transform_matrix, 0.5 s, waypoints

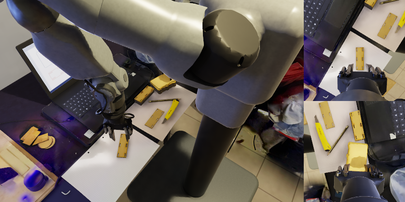R 322 -141 49, 0 0 -100, 98 -20 0, 55. L 243 254 64, 0 0 -100, -82 -57 0, 47. Camera -107 516 763, 41 -51 -75, -78 -62 0
right matrix: 0.196 0.981 0.002 0.322 0.981 -0.196 0.003 -0.141 0.003 0.001 -1.000 0.049; gripper: 0.055
left matrix: 0.571 -0.821 -0.002 0.243 -0.821 -0.571 0.001 0.254 -0.002 0.001 -1.000 0.064; gripper: 0.047

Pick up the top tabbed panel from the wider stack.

right matrix: 0.196 0.981 0.003 0.322 0.981 -0.196 0.003 -0.140 0.004 0.002 -1.000 0.045
left matrix: 0.571 -0.821 -0.004 0.243 -0.821 -0.571 0.001 0.254 -0.003 0.002 -1.000 0.064
